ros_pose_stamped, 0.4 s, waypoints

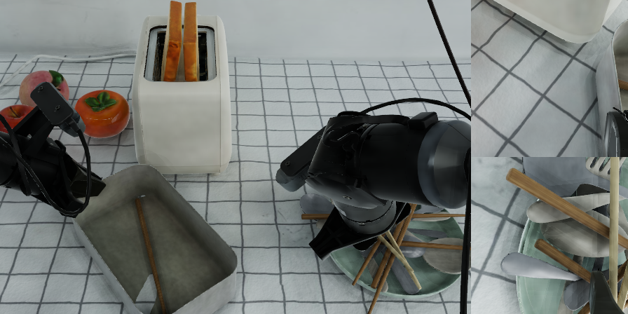R 384 -147 64, 38 -35 -85, 41 -76 50, 21. L 452 200 56, 41 -53 -74, -79 -61 0, 2. Camera 12 30 520, 73 -2 -68, -1 -100 2
right_pose: {position: {x: 0.3843, y: -0.1470, z: 0.0639}, orientation: {x: 0.927, y: 0.258, z: 0.143, w: 0.230}}
right_gripper: {position: 0.0213}
left_pose: {position: {x: 0.4524, y: 0.1996, z: 0.0563}, orientation: {x: 0.838, y: -0.410, z: 0.322, w: 0.160}}
left_gripper: {position: 0.0022}

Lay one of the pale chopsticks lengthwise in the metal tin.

right_pose: {position: {x: 0.3843, y: -0.1449, z: 0.0587}, orientation: {x: 0.928, y: 0.261, z: 0.144, w: 0.225}}
right_gripper: {position: 0.0225}
left_pose: {position: {x: 0.4525, y: 0.1998, z: 0.0563}, orientation: {x: 0.838, y: -0.410, z: 0.322, w: 0.160}}
left_gripper: {position: 0.0000}
